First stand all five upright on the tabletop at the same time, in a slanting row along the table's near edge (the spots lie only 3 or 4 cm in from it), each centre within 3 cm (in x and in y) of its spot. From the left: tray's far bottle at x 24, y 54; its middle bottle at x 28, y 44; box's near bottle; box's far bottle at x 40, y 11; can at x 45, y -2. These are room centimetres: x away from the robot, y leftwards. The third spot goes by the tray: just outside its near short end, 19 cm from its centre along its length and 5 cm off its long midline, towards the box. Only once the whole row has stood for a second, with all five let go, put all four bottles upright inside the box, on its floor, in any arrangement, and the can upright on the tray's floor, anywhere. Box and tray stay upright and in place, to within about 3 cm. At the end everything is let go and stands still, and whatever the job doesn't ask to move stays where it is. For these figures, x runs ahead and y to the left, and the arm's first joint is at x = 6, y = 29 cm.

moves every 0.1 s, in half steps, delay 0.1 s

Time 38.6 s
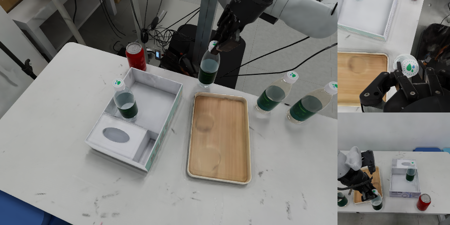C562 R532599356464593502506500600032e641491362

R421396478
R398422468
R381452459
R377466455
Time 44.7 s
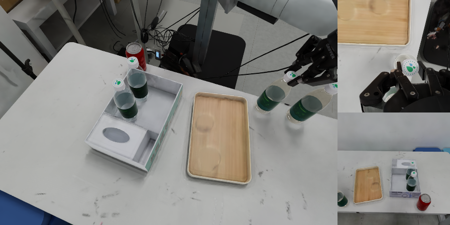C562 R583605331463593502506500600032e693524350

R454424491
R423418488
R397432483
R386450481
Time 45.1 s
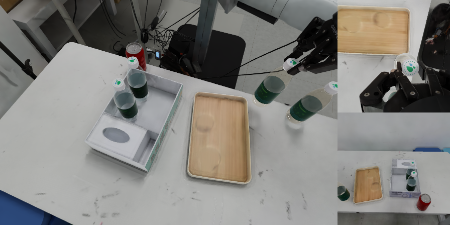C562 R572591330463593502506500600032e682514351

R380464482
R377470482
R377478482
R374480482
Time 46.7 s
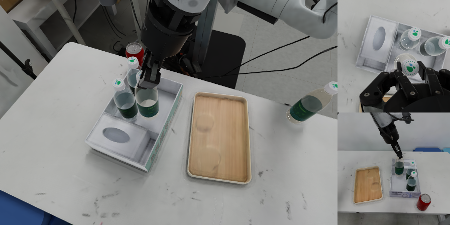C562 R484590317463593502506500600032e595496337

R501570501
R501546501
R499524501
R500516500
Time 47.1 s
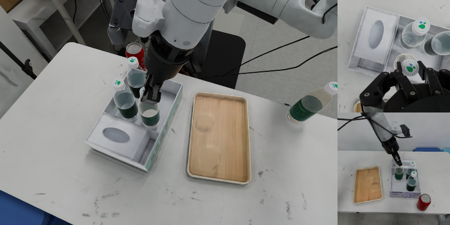C562 R484603317463593502506500600032e594497334

R499506499501500501520
R499500499501500501520
R499500499500500500514e496498507
Re495498509
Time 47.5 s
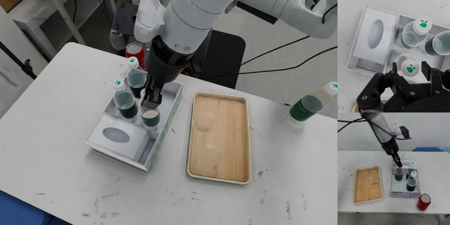C562 R484605317463593503506500600049e594498334

hold
hold
hold
hold
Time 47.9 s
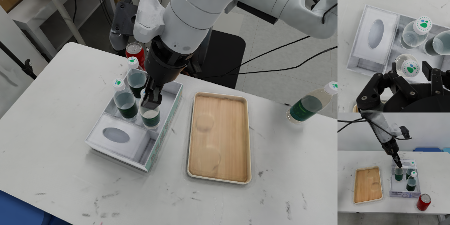C562 R484605317463593502506500600050e594497335

hold
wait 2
R501472501
R504444501
R536426502
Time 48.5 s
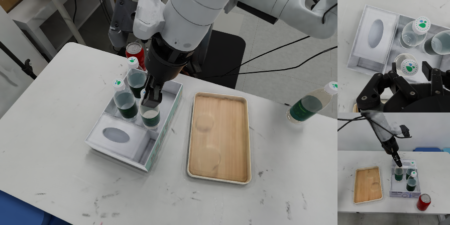C562 R484601317463593502506500600050e595497335

R568426504
R601440504499500501506
R618458503499500501506
R628474504501500501506
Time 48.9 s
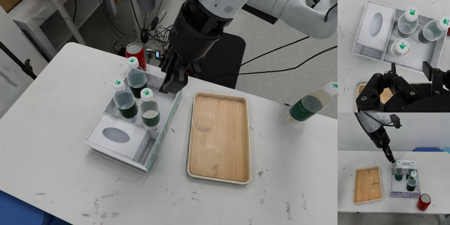C562 R499589318463593502506500600054e610493339

R628480504
R629486505
R628488507
R628492507
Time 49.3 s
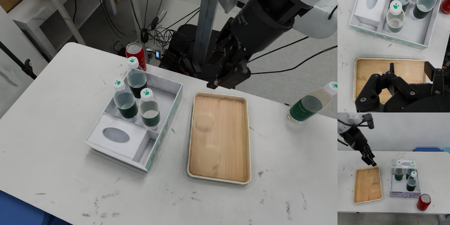C562 R526585318463593502506500600058e635494342

R628494507
R628494507
R628496507
R626498505
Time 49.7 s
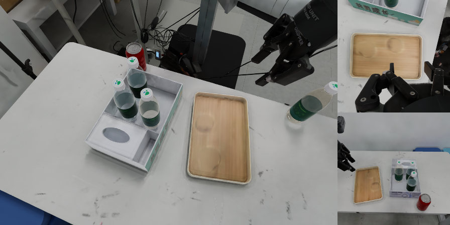C562 R552585319463593502506500600058e660501346

R625500507
R625502507e606568528
R625504507e601576528
R625510507
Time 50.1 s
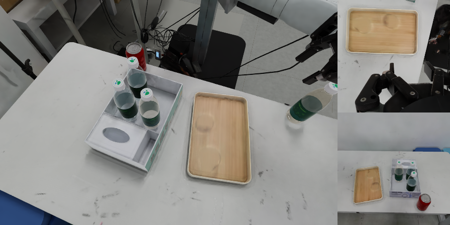C562 R578585320463593503506500600058e682514350

R622516507
R612526506
R605534505
R561540503
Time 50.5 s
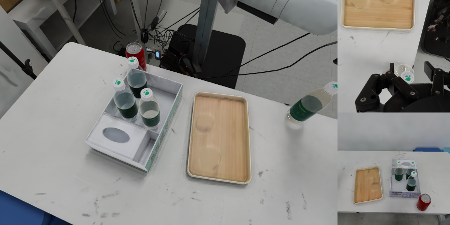C562 R603590321463593503506500600058e699531354

R521542503
R503526503
R501508501
hold
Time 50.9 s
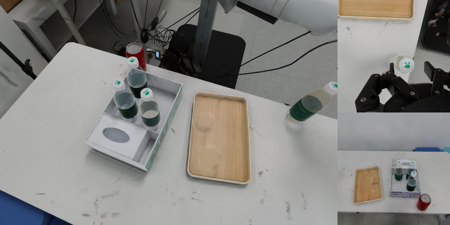C562 R609596322462593502506500600058e706541354

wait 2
R497526500
R496552502
R497550503500500500493
R497536503500500500493
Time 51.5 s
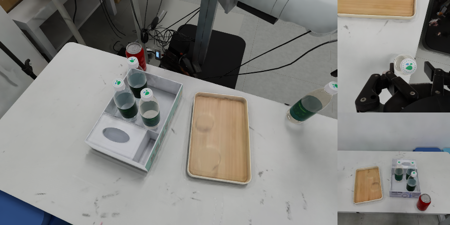C562 R608602322463593502506500600057e707544353

R497518500500500500465
R500508500500502500468
R500502500500500500480
R500502500500500500489
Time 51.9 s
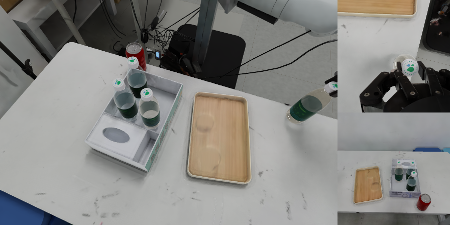C562 R608606322462593502506500600032e708547352

R500502500500500500489
R501502501500500500489
R496474502
R490446502
R449426503
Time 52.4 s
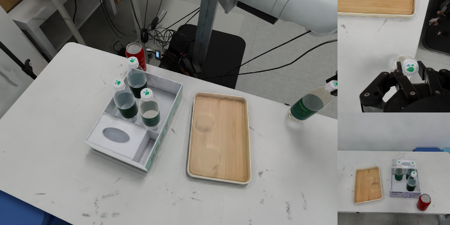C562 R608603322463593503506499600032e706544352

R413426508
R389440511
R383454511
R379466513
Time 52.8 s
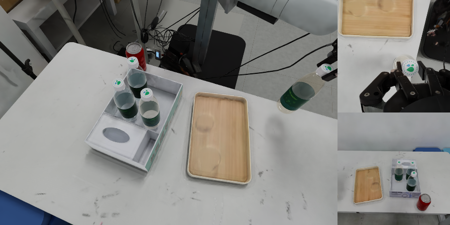C562 R590590324462592502506500600032e694525353

R375470514
R375472514
R375472514
R375474514
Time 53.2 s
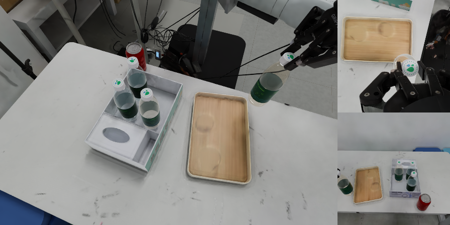C562 R565583327462593503506500600032e673507353

R372474515
R371474516
R371474516
R371476516
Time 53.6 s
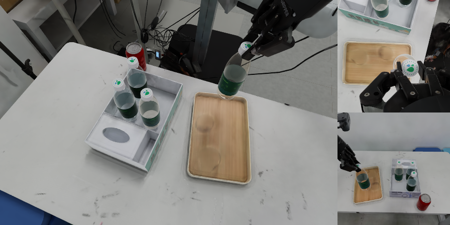C562 R539578331462593503506500600032e650495353

R371476516
R369480515
R368484516
R372508517
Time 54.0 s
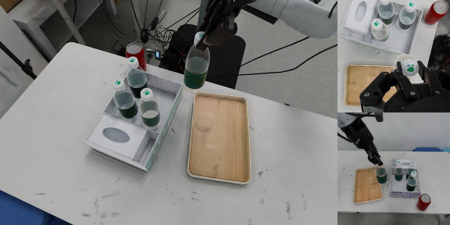C562 R514574333463593502506500600032e625490353

R378528517
R414568512
R448598507
R483608507
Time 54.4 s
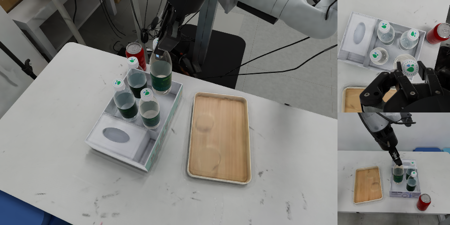C562 R493583336462592502506500600032e606490352

R495602503
R501572501
R501548501
R496524502
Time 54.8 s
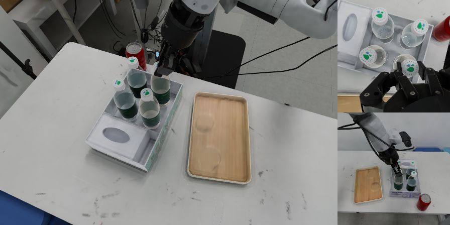C562 R492602336463593502506500600032e602491349

R497516500
R497506500500500500520
R497500500500500500520
R497500500500500500515
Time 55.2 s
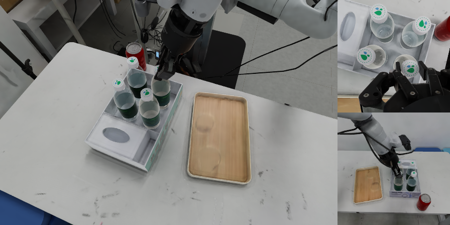C562 R492605336463593502506500600042e601491349

hold
hold
hold
R499472501500500500508
R499444501500500500508
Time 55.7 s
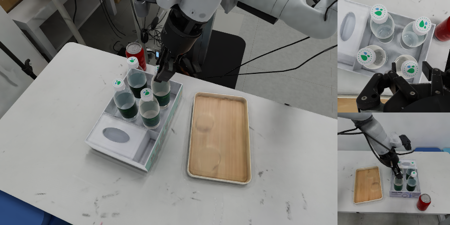C562 R492604336463593503506500600052e601491349

R486420519499500499517
R477414535500500494513
R459450568498502490519
R446488588498502490512
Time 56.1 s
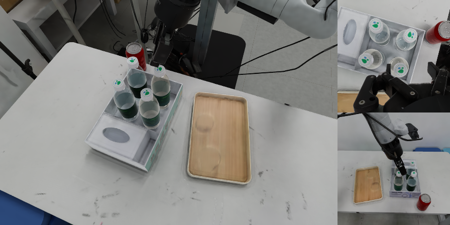C562 R489590341466594502505499600072e597490355

R440526604498502487510
R439540601498500485505
R444556600499502483500
R445564595498502485500
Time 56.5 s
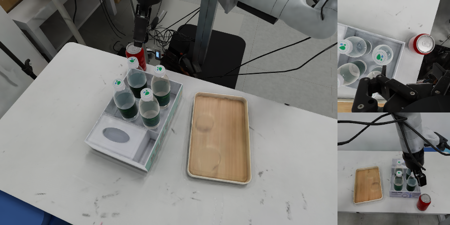C562 R477594361475597502505500600084e580493368

R456578576499502486500
R468586560498502487500
R485574529499500489500
R497556513501500493500
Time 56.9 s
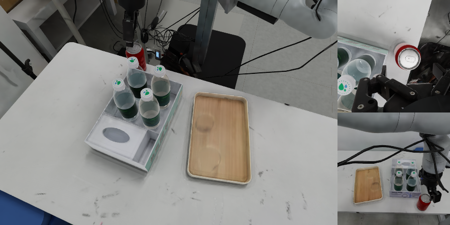C562 R469609375484599501506500600084e563500376

R500528500
R501510499
hold
hold
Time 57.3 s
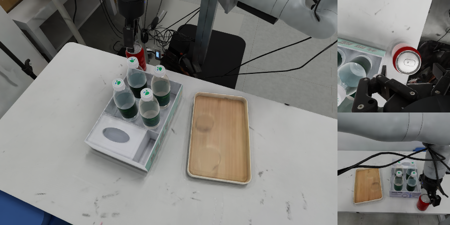C562 R469614376486599501506500600084e559503377

R499522501
R499546501
R503556503
R503554503
R501538501
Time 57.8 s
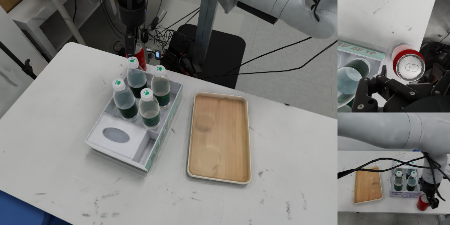C562 R468623376486599501506500600084e558504376

R501528501e492506479
R500514500500500500468e497502476
R502506504500502500468
R501500501500502500478
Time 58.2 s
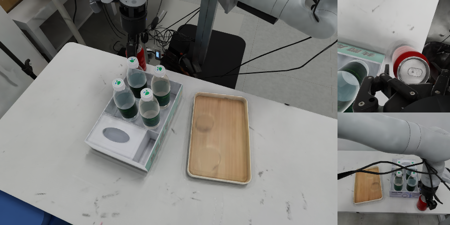C562 R468627376486599501506500600071e556505374

R501500501500500500487
R501500501500500500487
R501500501500500500487
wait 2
R504470501
R510438501
R529404488
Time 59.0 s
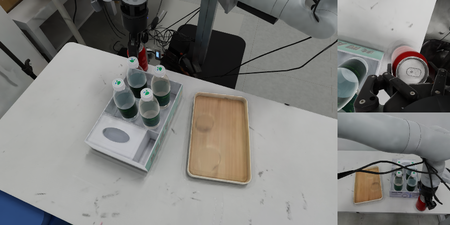C562 R470625376488599501506500600066e558504374

R551390476
R580408456
R594430445
R606456431
